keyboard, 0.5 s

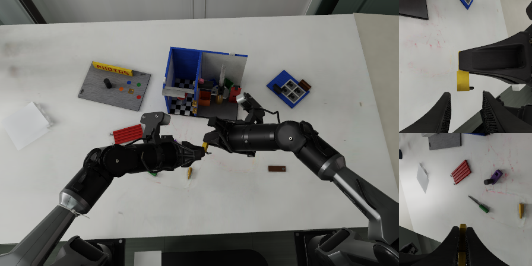R 32 736 258, -72 66 21, 63 75 -22, 6. L -8 716 219, 71 65 28, 71 -67 -23, 30. Camera 957, 1 94 35, 100 -1 0

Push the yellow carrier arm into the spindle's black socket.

R> x6 L> d9 f9 w4
